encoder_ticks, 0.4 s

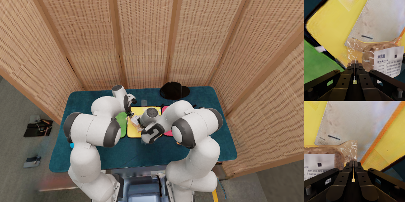R joints -16 15 40 -152 -19 176 42, 396 6 65, 14 22 -96, -68 -69 -26, 1. L joints -37 16 23 -132 -27 138 6, 478 99 87, -14 -17 -98, -68 -70 22, 1. Camera -98 -36 1208, 54 -3 -84, -3 -100 2
1872,2220,2508,314,1827,4056,2521,1,1621,2230,2309,551,1743,3619,2111,1

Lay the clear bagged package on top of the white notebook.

1700,2229,2574,309,1834,4052,2404,0,1609,2322,2253,668,1696,3568,2061,0
